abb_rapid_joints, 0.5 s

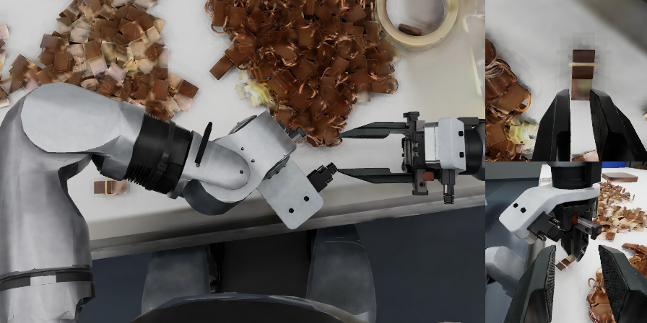R joints -25 -63 59 18 69 -46 73, 188 -100 102, 1 100 -3, 100 -1 -1, 32. L joints -89 25 -98 -23 -4 56 -61, 190 0 24, 4 3 -100, -63 78 0, 14. Camera 133 -6 715, 8 3 -100, -1 -100 -3
T_ROB_R: MoveAbsJ [-24.8,-62.5,59.4,17.8,69.0,-45.8,72.7], vmax, fine, tool0;
T_ROB_R: g_MoveTo 32.0;
T_ROB_L: MoveAbsJ [-88.8,24.7,-98.4,-23.4,-3.8,56.1,-61.0], vmax, fine, tool0;
T_ROB_L: g_MoveTo 13.7;

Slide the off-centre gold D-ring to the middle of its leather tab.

T_ROB_R: g_MoveTo 33.2;
T_ROB_L: MoveAbsJ [-85.2,33.9,-86.2,-32.9,-10.4,68.5,-61.0], vmax, fine, tool0;
T_ROB_L: g_MoveTo 0.0;
